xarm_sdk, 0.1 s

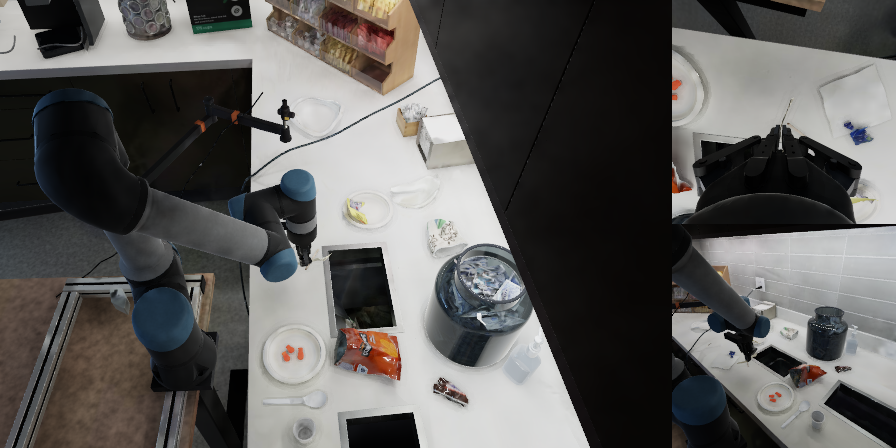R 285 243 69, 0 0 -100, -17 99 0, 4. Camera 327 -510 1128, 4 64 -77, 100 -4 1
arm.set_servo_cartesian([284.6, 243.3, 69.1, 179.8, -0.1, -170.2])
arm.set_gripper_position(42)

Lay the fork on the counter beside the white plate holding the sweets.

arm.set_servo_cartesian([252.1, 143.6, 62.1, 179.8, -0.1, -178.3])
arm.set_gripper_position(3)
